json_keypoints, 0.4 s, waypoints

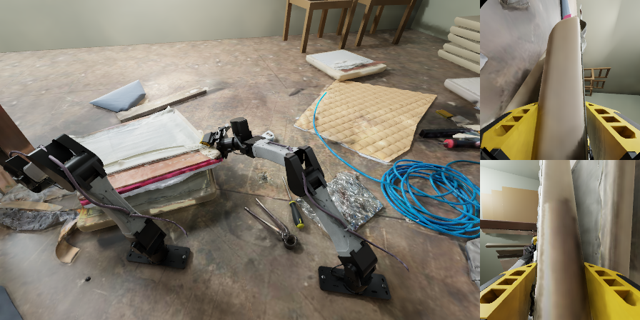R 414 245 139, 4 96 -29, 13 -29 -95, 57. L 258 708 144, 95 -3 -31, 30 -14 94, 57. Camera -306 -6 756, 73 10 -68, 14 -99 0
{"right": {"points": [408.6, 130.0, 173.8, 408.8, 255.9, 175.5, 418.7, 233.6, 102.9]}, "left": {"points": [143.8, 711.2, 180.4, 269.5, 702.2, 179.6, 246.5, 713.3, 107.5]}}

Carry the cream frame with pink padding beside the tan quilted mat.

{"right": {"points": [404.2, 123.6, 211.0, 407.5, 244.4, 198.6, 414.7, 234.8, 163.4]}, "left": {"points": [140.2, 708.3, 213.1, 260.8, 696.8, 204.9, 253.5, 704.2, 169.7]}}
